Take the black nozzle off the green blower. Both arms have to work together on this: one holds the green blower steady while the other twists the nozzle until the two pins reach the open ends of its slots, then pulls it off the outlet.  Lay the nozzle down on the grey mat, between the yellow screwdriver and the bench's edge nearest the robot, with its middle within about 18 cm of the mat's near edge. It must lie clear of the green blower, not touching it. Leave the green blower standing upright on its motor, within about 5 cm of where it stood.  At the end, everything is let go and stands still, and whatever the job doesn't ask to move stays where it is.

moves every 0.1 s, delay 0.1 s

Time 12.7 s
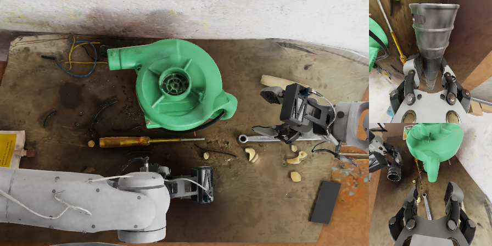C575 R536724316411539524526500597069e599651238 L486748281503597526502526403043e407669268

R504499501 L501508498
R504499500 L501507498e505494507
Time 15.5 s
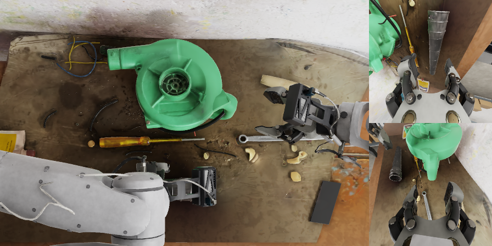C575 R537724316411539525527500596069e599650239 L486730278503597526502526403066e407657275

hold
hold
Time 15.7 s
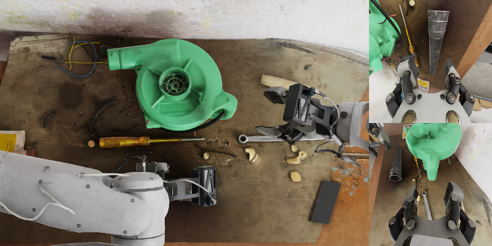C575 R537724316411539525527500596069e599650239 L486730278503597526502526403066e407657275

hold
hold
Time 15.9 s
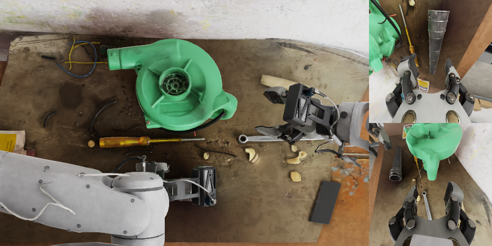C575 R537724316411539525527500596069e599650239 L486730278503597526502526403066e407657275

hold
hold
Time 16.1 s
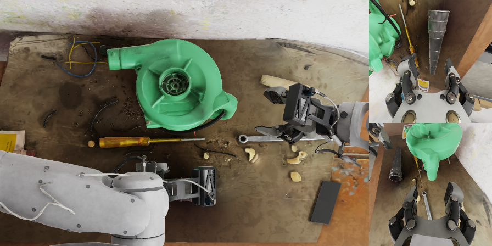C575 R537724316411539525527500596069e599650239 L486730278503597526502526403066e407657275

hold
hold
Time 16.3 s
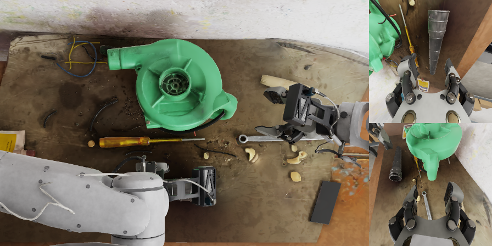C575 R537724316411539525527500596069e599650239 L486730278503597526502526403066e407657275

hold
hold
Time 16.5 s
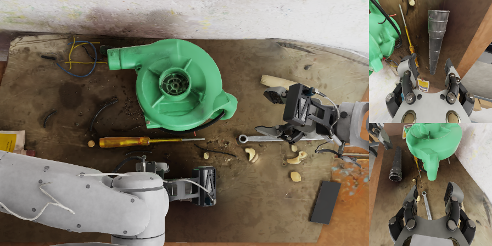C575 R537724316411539525527500596069e599650239 L486730278503597526502526403066e407657275

done
